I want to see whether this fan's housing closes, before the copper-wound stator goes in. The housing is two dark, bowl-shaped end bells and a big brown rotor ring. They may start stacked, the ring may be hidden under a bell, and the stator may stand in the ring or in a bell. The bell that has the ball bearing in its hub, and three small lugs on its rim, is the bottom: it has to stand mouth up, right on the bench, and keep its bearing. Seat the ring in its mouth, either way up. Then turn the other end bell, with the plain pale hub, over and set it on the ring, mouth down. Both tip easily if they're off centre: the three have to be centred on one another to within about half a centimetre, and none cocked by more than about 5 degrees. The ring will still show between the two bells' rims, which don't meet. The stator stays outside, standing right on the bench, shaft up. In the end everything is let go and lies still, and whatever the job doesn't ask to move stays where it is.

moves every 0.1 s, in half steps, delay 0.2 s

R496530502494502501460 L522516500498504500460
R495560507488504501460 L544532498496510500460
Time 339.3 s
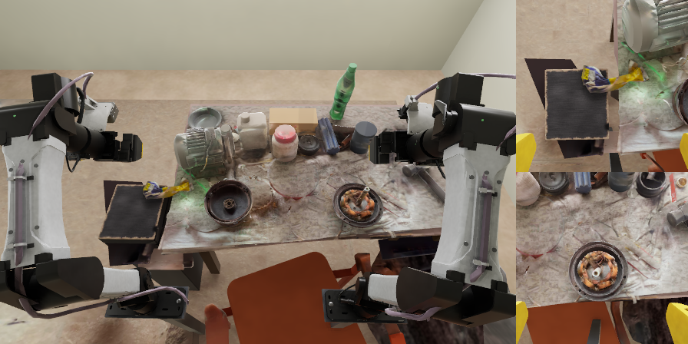C556 R579629345499587549600502498094 L413632350502588547600499497094

R493584507482506500469 L558540497498512502480
R494562501486506499487 L542520496504506502500
R494562501486508499494 L542514494506504503500
R494570505486508497500 L546518496504504504500
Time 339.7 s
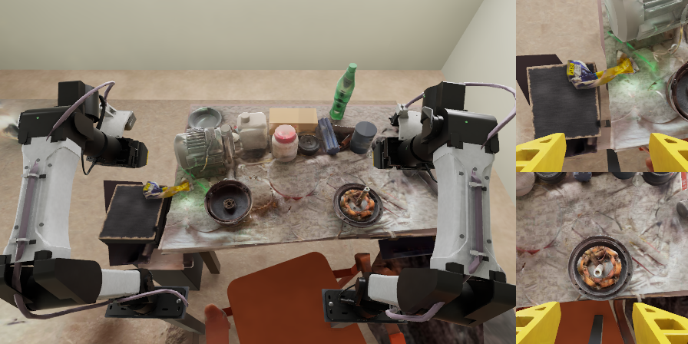C556 R577639346499591542600503497043 L421640350507591541599498488053

R492586505482508498500 L556530497502508504500
R496566502484508497500 L538520499
R496568504484508499500 L538520499504502502500
R495574507484510499500 L544520498504504502500
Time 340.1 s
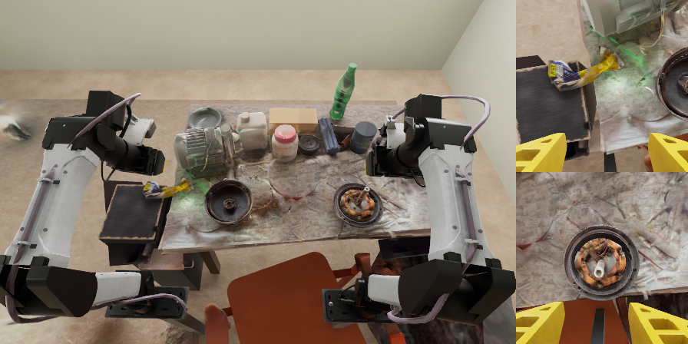C556 R576651347500594534600502494043 L430646349509592539598499482053

R493590507480510498500 L556528497504506502500
R494570503484508497500 L540518498
R498540498490506499500 L540522498504502502500
R500514498 L548526502504506502500
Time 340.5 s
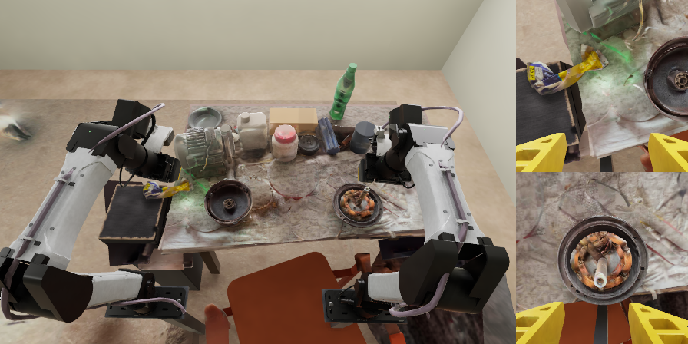C556 R575662348501597526600502491043 L439652348510593537597499476053

R500508500 L558534499502508502500
R500506500 L562538501500508502500
R500506500 L562546503498508502500
R500506500 L560548503496506502500
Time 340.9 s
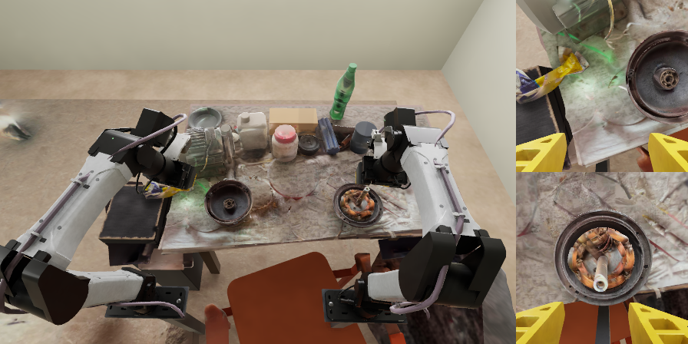C556 R575663348501597525599502489043 L448658348512593536595500469053

R500506500 L562548501496508502500
R500506500 L562546503498508502500
R500506500 L558542503498508502500
R500506500 L540530502
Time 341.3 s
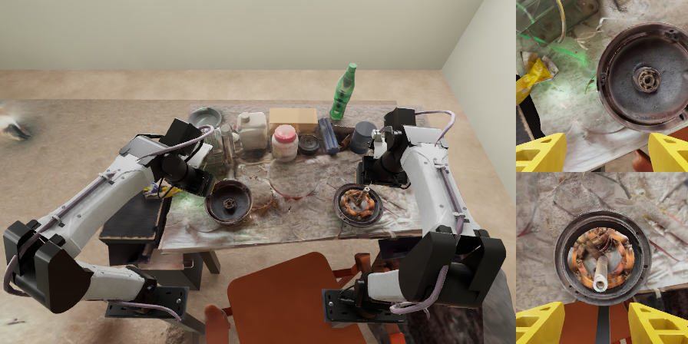C556 R575663348501597525599501489043 L458665347514594532593499462053

R500506500 L532524503500502502500
L531520505
L531522505502502502500
L526520504
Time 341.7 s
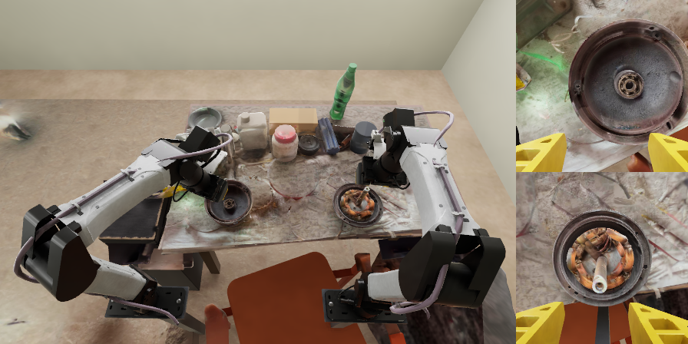C556 R575664348502597525599501489043 L466671347515595529590499457053

L522516504502502502500
L519512506
L517510507
L516510505502500500500
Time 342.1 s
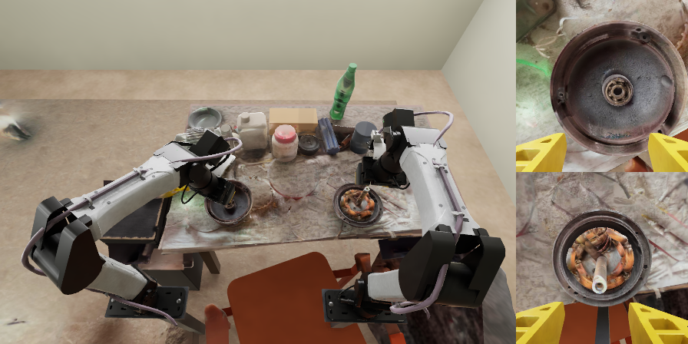C556 R575664348502597525599501489043 L470674347515595528589499455053

L516510505
L516510505502502500500
L512508505
L508504503
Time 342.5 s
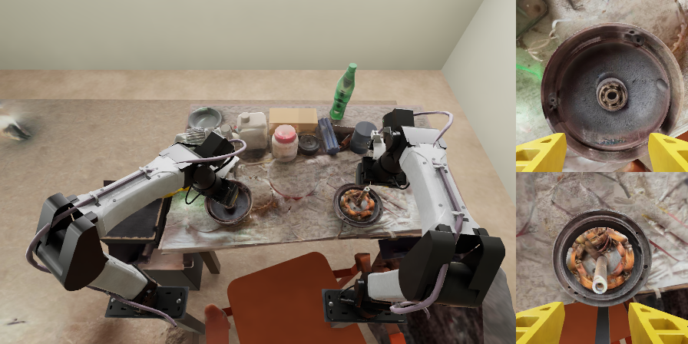C556 R575664348502597524599501489043 L472676347515595527589499454053

L506500503
L506500503
L506500503
L506500503
L506500503
L506500503
L504500504
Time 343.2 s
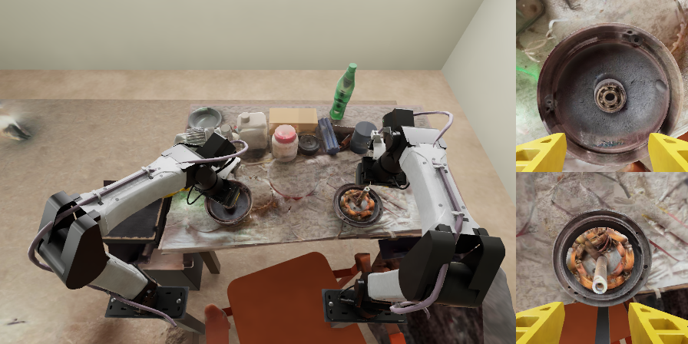C556 R575664348502597524599501489043 L472676347515595527589499454053

hold
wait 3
R500522502 L505530508503498506500
R500544504 L509554511503498508500
R502548498 L505562508499498512500
